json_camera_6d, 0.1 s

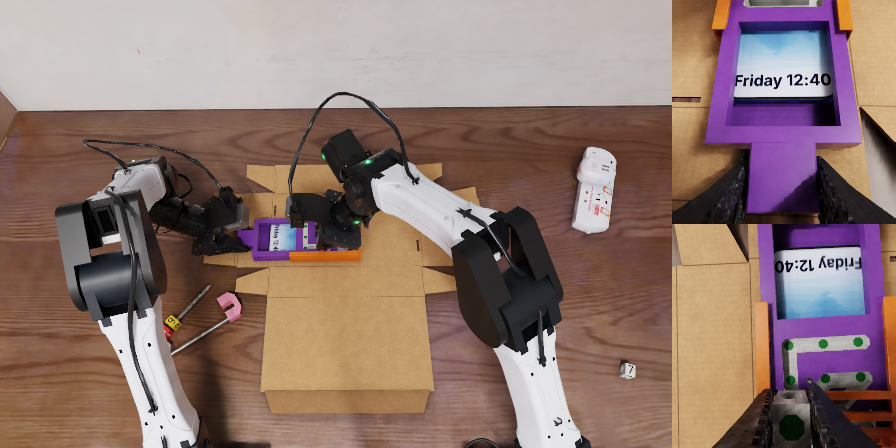R -27 29 862, -45 45 77, -1 -86 50, 18. L -180 31 906, 73 33 61, 2 87 -49, 34. Camera 818, -1 -50 -87
{"right": {"position": [-0.027, 0.029, 0.862], "rotation": [-0.895, -0.218, -0.390, -0.008, -0.865, 0.502], "gripper": 0.018}, "left": {"position": [-0.180, 0.031, 0.906], "rotation": [0.687, -0.372, -0.624, 0.022, 0.869, -0.494], "gripper": 0.034}}

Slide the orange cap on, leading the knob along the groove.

{"right": {"position": [-0.059, 0.029, 0.861], "rotation": [-0.878, -0.228, -0.421, -0.019, -0.862, 0.507], "gripper": 0.000}, "left": {"position": [-0.178, 0.035, 0.906], "rotation": [0.693, -0.384, -0.610, 0.021, 0.857, -0.516], "gripper": 0.000}}
